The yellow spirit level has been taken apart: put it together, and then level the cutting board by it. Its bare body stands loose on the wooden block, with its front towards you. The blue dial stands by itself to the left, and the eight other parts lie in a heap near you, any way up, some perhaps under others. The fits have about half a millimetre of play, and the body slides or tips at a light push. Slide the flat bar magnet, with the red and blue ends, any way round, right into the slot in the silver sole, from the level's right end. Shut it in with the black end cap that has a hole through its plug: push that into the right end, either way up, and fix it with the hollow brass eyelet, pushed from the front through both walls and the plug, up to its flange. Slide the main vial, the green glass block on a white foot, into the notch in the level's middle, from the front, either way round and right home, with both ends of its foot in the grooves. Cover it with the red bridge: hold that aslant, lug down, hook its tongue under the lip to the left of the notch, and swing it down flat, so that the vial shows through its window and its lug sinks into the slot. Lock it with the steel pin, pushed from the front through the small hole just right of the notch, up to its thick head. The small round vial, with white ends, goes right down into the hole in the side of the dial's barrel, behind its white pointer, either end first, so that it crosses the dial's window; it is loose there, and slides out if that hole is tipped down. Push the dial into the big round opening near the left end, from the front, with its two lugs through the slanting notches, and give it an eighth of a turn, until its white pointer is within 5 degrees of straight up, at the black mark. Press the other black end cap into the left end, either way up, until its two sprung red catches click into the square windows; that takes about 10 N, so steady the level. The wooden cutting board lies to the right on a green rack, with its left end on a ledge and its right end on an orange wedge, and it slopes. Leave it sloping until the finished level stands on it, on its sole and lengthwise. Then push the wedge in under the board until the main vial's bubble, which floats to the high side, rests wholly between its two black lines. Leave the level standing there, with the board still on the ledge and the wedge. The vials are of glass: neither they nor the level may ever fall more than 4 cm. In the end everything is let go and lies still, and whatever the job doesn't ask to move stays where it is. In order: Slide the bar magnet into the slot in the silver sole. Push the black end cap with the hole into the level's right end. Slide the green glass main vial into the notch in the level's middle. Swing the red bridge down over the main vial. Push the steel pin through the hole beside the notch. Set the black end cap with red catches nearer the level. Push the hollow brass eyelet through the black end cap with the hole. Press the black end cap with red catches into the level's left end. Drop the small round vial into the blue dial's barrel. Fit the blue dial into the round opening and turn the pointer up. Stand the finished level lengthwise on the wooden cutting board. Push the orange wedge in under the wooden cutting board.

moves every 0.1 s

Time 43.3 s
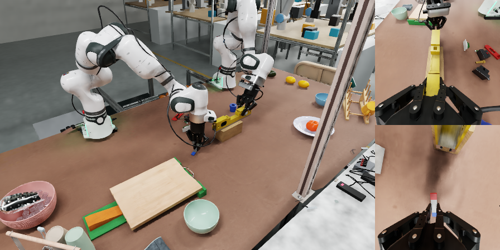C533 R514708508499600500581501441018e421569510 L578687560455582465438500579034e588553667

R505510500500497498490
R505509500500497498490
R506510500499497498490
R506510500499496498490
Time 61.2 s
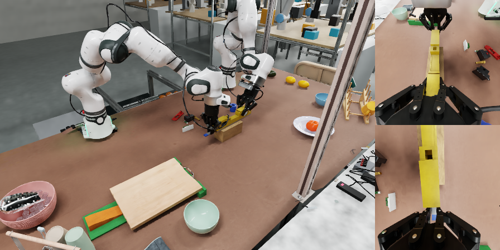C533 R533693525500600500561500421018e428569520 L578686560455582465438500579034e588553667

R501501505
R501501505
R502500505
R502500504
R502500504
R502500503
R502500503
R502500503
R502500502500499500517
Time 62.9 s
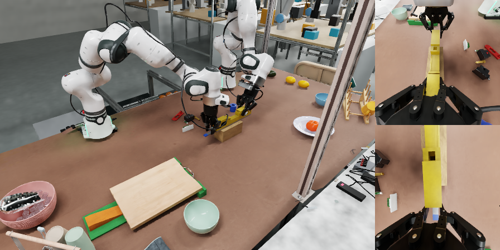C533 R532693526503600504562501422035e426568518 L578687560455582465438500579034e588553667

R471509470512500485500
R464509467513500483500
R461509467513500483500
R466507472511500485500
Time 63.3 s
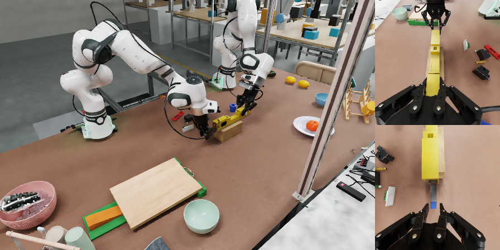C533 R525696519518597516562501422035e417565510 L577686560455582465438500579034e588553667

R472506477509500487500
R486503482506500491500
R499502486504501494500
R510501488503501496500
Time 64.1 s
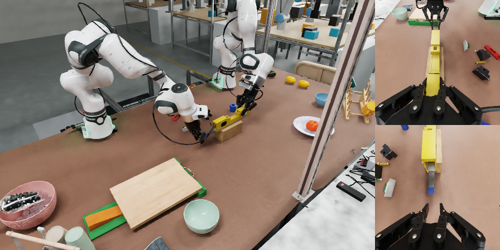C533 R518696511528594521563499422035e408564503 L577686560455582465438500579034e588553667

R518505498503501498500
R523505504503501498500
R527505508
R530506511
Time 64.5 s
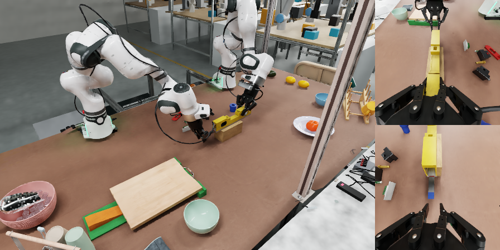C533 R521696513529593523564499423035e409565503 L577686560455582465438500579034e588553667

R532507511
R532508511
R533508510501503500500
R533508510501503500500
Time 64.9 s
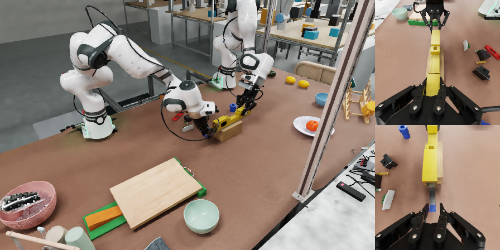C533 R529695520530593523564499423035e415567505 L577686560455582465438500579034e588553667

R532509509
R529509507
R527510505
R524511502
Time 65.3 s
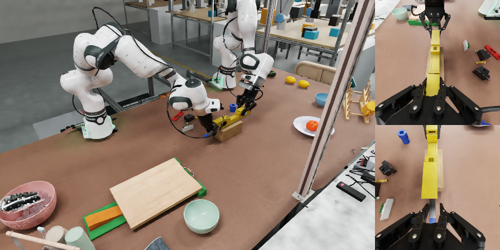C533 R536695525530593523564499423035e419569507 L577686560455582465438500579034e588553667

R521511499
R518511497
R516511495
R514510494
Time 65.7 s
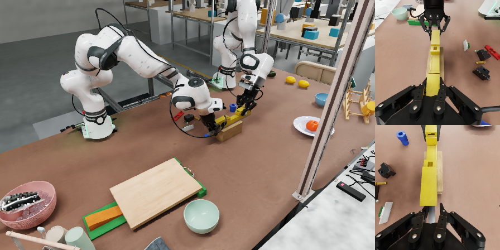C533 R538695527529593523564499423035e421570508 L577686560455582465438500579034e588553667

R513510494
R509509491
R505509488
R500502485
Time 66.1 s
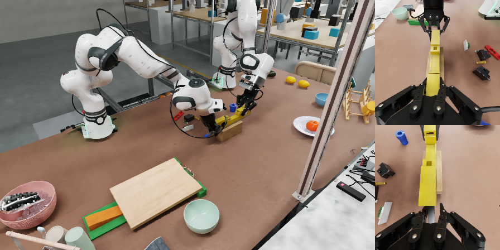C533 R538695526529593523564499423035e422571508 L577686560455582465438500578034e588553667

R494494481
R491481479
R487469478
R486466479 L500500503
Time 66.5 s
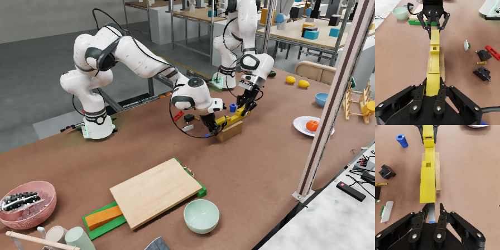C533 R538692524530592524562501422035e419570506 L578687559455582465438500578034e588553666

R486468481 L500499503
R486479487 L500499503
R486489493 L500499503
R488497496 L500499503
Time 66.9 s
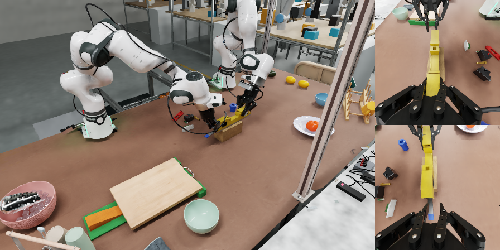C533 R537685521531592523562499421035e415566507 L578687559455582465438500578034e588553666

R489499496 L500499503
R491500494 L500499503
R492499494 L500499503
R493498494 L500499503
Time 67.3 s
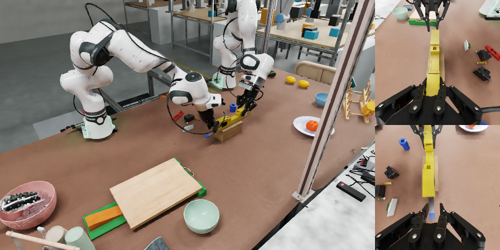C533 R535685521530592524562500422035e415565507 L578687559455582465438500578034e588553666

R494498495 L500499503
R496498497 L500499503
R498499499 L500499503
L500499503
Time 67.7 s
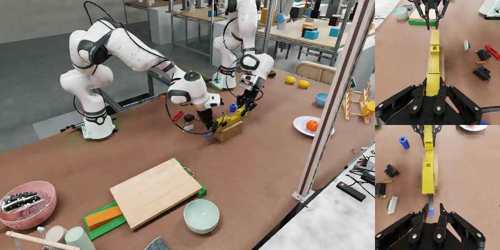C533 R534685519530593523562499422035e414564508 L577687560455582465438500578034e588553666

L500499503
L500498502
L500498502
L500498501
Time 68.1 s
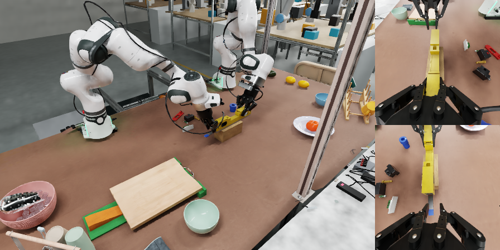C533 R534685520530593523562499422035e414564508 L577687560455582465438500579034e588553666

R502501501
R502501501
R502501501
R502501501
R502501501
R502501501
R499502498
R495504495
R487508488
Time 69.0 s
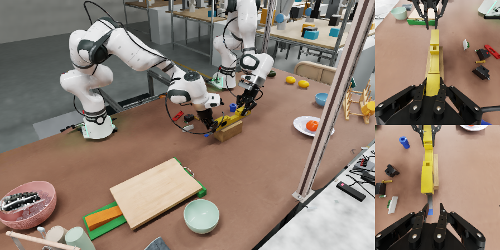C533 R533685519530593523562499422035e413564508 L577687561455582465439500579034e588553667

R480512481501499500500
R474515475
R472516473
R477513480
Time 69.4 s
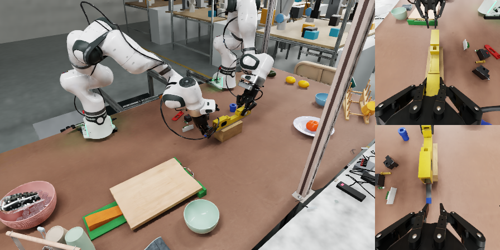C533 R526689512528593523563501422035e410564505 L577687561455582465439500579034e588553667

R484510487
R493511496
R499513501501500497500
R503517504501499497500
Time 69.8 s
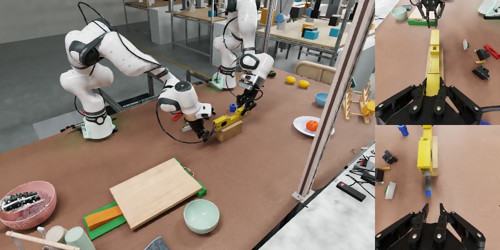C533 R522692509528593524563501422035e409564503 L577687561455582465439500579034e588553667

R504521503
R506520502
R507517501
R510511503
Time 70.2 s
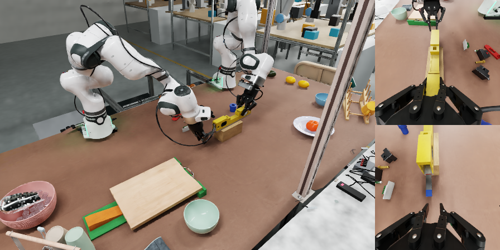C533 R522697511528593525563502422035e410566502 L577686560455582465439500579034e588553667

R513507504
R517504505
R519503506
R522503508
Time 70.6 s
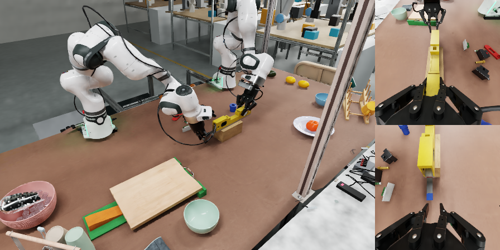C533 R524697513528593525564501423035e412567503 L577686560455582465439500579034e588553667

R522504509
R524505511
R525506512
R527506513
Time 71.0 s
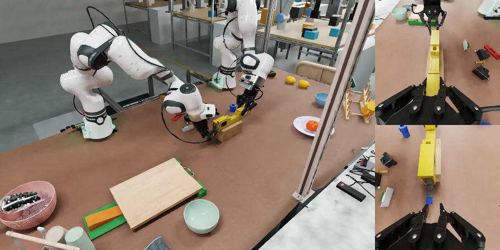C533 R528696517528593525565501424035e415568504 L577686560455582465439500579034e588553667

R528505514
R528505514
R527506513
R524506511
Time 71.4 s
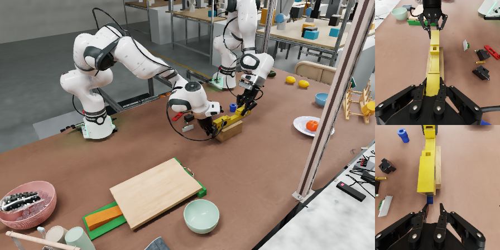C533 R535696522529592525565500424035e420570506 L577686560455582465438500579034e588553667

R522507509
R518507506
R516507504
R513507501
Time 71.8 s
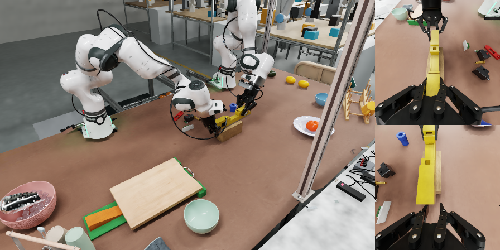C533 R539696525530592526565500424035e422571508 L577686560455582465438500579034e588553667

R511507500
R509507498
R508507498
R504506496
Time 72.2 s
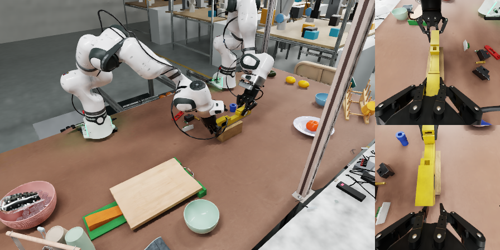C533 R539696525529592525564501424035e423572508 L578686560455582465438500579034e588553667

R500506493
R495499488
R490493484
R487481483
R483469485
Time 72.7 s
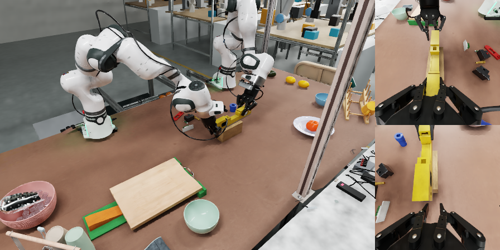C533 R539694522530592526563501422035e421571507 L578686560455582465438500579034e588553667

R482467489
R482469492
R485480496
R488489498
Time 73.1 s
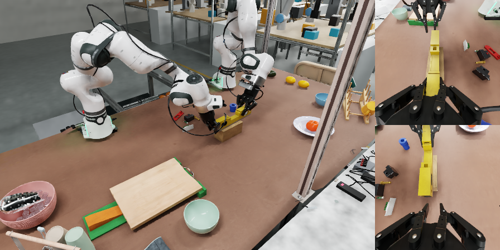C533 R536686519530592525563500423035e416567507 L578686560455582465438500579034e588553667

R490496500
R492499500
R493499499
R494498498
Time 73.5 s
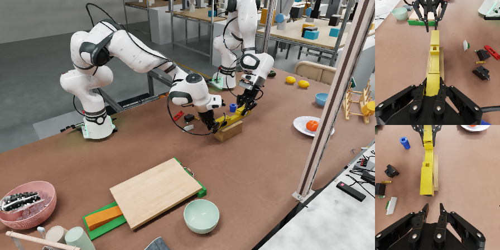C533 R535686520529592525564500423035e415566507 L578686560455582465438500579034e588553667

R495497498
R496497499
R498498500
hold
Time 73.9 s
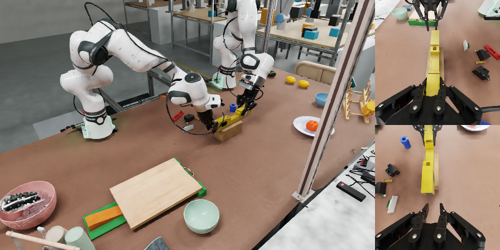C533 R534686519529592524564500423035e414565507 L578686560455582465438500579034e588553667

hold
hold
hold
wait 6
R502497503499498499540
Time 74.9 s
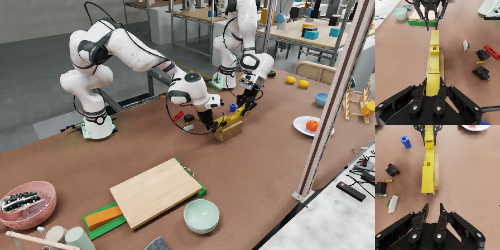C533 R534685520529593524564500423035e414564508 L577686560455582465438500579034e588553667

R502494506498495499540
R502487514495489498540
R501480521493484497529
R499474525490479497515
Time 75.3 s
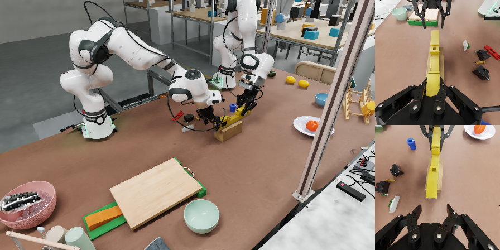C533 R536682525530592525571496430076e414563509 L577686560455582465438500579034e588553667

R496471526488476498500
R494471525486475498500
R493471524485474498500
R493474522485474498500
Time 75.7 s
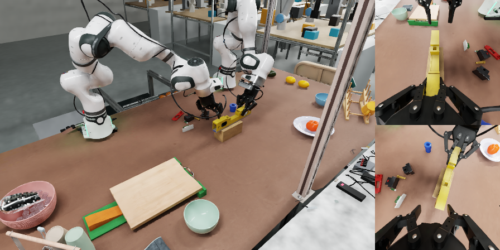C533 R536673535528593523586487450077e412560514 L577686560455582465438500579034e588553667

R494477521485474498500
R495483520486474498500
R496488520486474498500
R497492521486474498500
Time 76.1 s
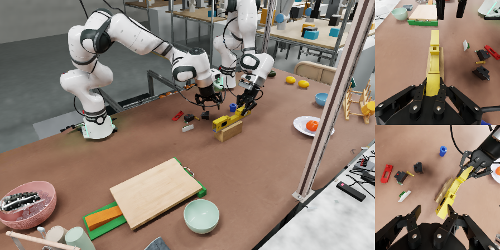C533 R535668544525595520595480476077e412557518 L577686560455582465438500579034e588553667

R498495522487474498500
R500495522487474498500
R501494521487474498500
R502494520487474497500
